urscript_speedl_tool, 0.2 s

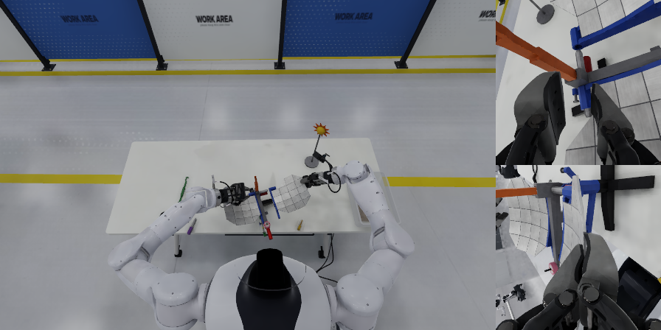R 223 1100 627, -83 54 16, 56 81 16, 2. L -29 1083 562, 84 42 33, 12 46 -88, 23. Camera 1335, -2 84 55, 100 3 0

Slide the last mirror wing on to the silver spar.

speedl(in_tool([0.001, -0.005, 0.008, 0.00, 0.00, 0.00]), a=5) # right
rq_move(255) # right
speedl(in_tool([0.000, 0.000, 0.000, 0.00, 0.00, 0.00]), a=5) # left
rq_move(206) # left
